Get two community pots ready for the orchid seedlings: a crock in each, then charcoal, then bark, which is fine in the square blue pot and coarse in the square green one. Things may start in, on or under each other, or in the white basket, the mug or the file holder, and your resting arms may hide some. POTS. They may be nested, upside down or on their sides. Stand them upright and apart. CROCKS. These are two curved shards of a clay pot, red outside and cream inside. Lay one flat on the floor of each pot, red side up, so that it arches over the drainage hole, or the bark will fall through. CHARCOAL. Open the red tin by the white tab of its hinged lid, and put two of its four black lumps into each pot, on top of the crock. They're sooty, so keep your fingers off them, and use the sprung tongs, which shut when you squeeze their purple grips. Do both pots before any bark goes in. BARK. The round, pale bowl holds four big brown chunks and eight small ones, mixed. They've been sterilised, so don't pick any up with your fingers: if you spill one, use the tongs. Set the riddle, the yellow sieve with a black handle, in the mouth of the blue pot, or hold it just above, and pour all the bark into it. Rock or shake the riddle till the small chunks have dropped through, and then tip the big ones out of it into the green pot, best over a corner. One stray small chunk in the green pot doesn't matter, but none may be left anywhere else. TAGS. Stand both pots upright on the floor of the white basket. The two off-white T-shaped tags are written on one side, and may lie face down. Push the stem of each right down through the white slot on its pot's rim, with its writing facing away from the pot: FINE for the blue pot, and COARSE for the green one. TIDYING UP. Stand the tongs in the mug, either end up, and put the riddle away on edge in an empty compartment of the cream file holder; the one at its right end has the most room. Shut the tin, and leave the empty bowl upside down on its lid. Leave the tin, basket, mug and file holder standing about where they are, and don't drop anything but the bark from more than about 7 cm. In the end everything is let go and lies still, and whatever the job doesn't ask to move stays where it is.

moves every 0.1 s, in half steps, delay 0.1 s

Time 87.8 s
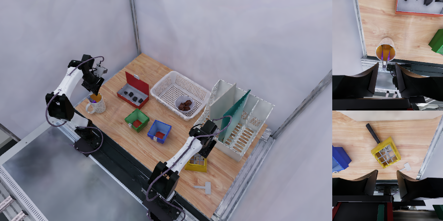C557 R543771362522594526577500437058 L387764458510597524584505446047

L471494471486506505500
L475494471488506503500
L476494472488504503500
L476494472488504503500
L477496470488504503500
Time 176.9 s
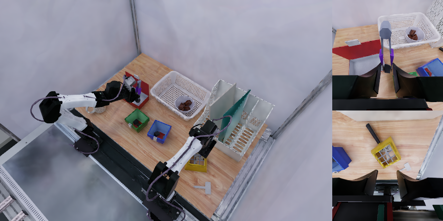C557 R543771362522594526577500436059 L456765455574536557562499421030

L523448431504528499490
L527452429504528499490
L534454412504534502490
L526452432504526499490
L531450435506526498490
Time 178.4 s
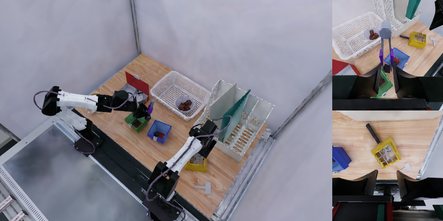C557 R543771362522594526577500436059 L476758417591539516517499402030

L567458445505530489490
L569466448504532488490
L568468454504532485490
L574472452504532485490
L568474451505532487490
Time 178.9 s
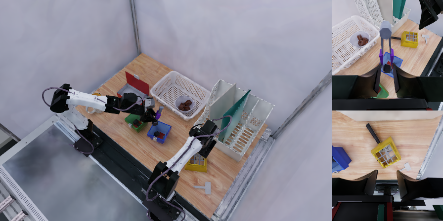C557 R543771362522594526577500436059 L487761409591540501502498400030

L551476461504526485490
L537474473503522483490
L525476480503516483490
L522484485504514488490
L517494489505512489490
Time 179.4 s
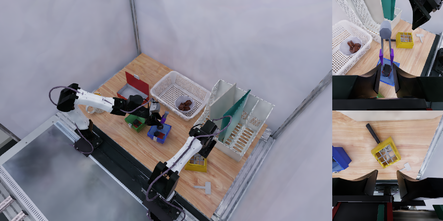C557 R543771362522594526577500436059 L494763404592538491491498400030

L512504492505510494490
L507508493504508495490
L505512494504508495490
L505510494502508496490
L505504497503508498490
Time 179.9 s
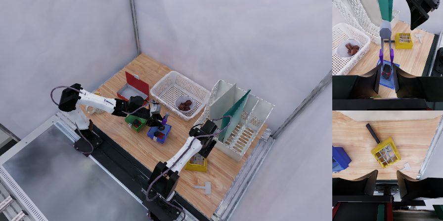C557 R543771362522594526577500436059 L495765403593536488488499401030

L505496497503506498490
L504492495504506495490
L503492498504504495490
L503492498504504495490
L501494497
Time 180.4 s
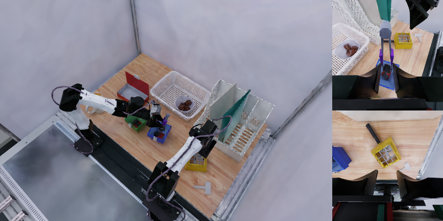C557 R543771362522594526577500436059 L496765402593535487486499401030

L501498497
hold
hold
hold
hold
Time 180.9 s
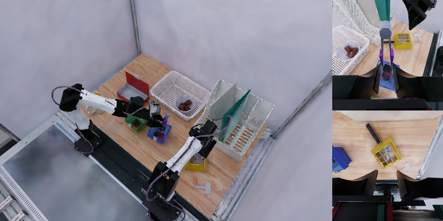C557 R543771362522594526577500436059 L496765402593534486485501401030

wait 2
L498514501
L498530501
L497546502
L498556501
L501556502
L504546502
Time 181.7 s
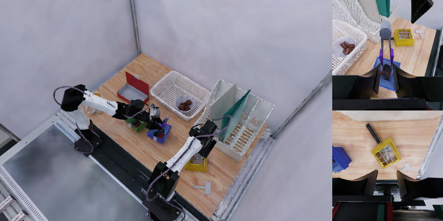C557 R543771362522594526577500436059 L494773402592536486485500401030

L507524503
L508516504
L508512504
L506518505
L503522505
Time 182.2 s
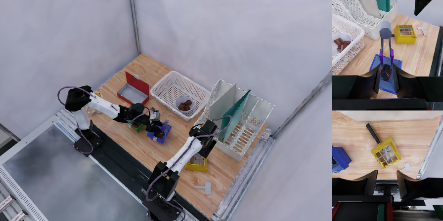C557 R543771362522594526577500436059 L494780402592535485484500401030

L502514506
L503508505
L503508505
L503514505
L501520504
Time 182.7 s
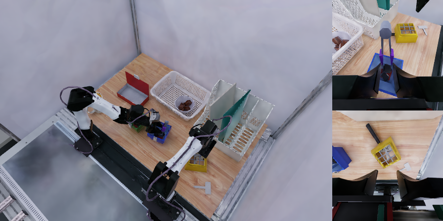C557 R543771362522594526577500436059 L494783402593534485484501401030

L501516504
L502506506
L501508504
L501506504
L501506504
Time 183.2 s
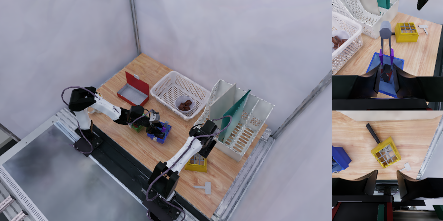C557 R543771362522594526577500436059 L494784402593534486484501401030

L501506504
L501506504
L499504503
hold
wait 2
L500500500499500503514
